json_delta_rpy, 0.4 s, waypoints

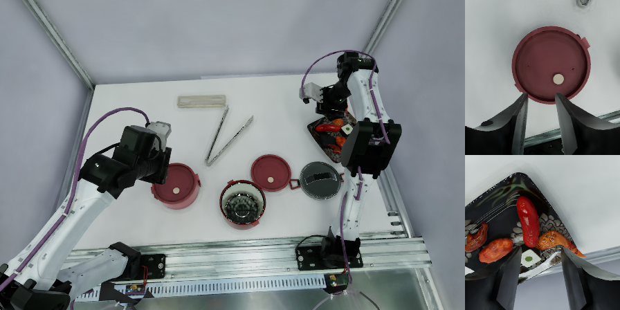R 478 -384 109, 18 17 -97, 98 -15 15, 48. L 242 194 183, 54 -17 -82, -32 -95 -1, 34. Camera -86 -7 876, 47 -2 -88, -5 -100 -1

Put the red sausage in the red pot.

{"right": {"position": {"x": -5.9, "y": -14.9, "z": -31.3}, "rotation": {"roll": -0.4, "pitch": 4.6, "yaw": 5.7}, "grip": 0.52}, "left": {"position": {"x": 8.6, "y": 16.9, "z": -14.5}, "rotation": {"roll": -0.6, "pitch": -1.1, "yaw": -2.3}, "grip": 0.38}}
